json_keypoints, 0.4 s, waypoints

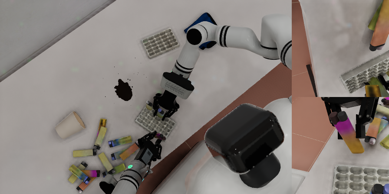R 262 -33 21, -16 63 -76, 97 25 0, 26. L 210 43 79, 23 -74 -63, 92 -5 39, 22. Camera 117 178 1203, 18 -18 -97, -70 -71 0
{"right": {"points": [281.4, -108.4, 113.1, 239.9, -39.2, 21.4, 284.1, -27.7, 21.5]}, "left": {"points": [181.8, 131.7, 154.7, 228.7, 41.8, 87.3, 190.6, 43.8, 70.9]}}

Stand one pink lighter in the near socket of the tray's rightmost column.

{"right": {"points": [281.5, -108.3, 113.2, 239.5, -39.3, 21.4, 284.5, -27.6, 21.5]}, "left": {"points": [200.2, 89.1, 139.6, 224.0, -6.1, 69.8, 204.1, -8.5, 69.2]}}
